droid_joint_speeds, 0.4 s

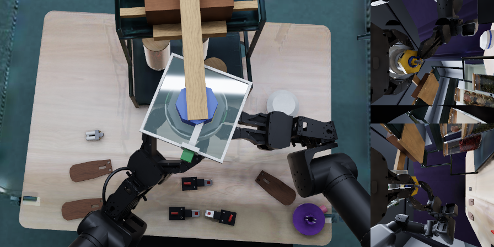R joints -18 -25 48 -61 128 41 -67, 367 9 264, 4 95 32, -100 5 -2, 9. L joints 10 26 -36 -82 -160 62 12, 363 50 289, 63 -59 50, 68 73 -1, 84. Camera 167 53 1206, 20 1 -98, 6 -100 0

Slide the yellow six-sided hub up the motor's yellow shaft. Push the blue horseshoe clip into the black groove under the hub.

[0.00, 0.00, 0.00, 0.00, 0.00, 0.00, 0.00, 1.00, -0.01, -0.02, 0.00, 0.03, 0.00, 0.03, 0.01, 0.36]
